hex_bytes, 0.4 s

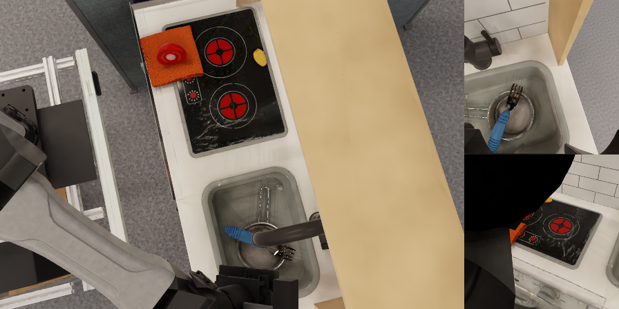R 20 732 -113, 54 84 0, -2 2 -100, 49. Camera 793, 0 99 17, 100 0 0

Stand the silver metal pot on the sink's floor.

done
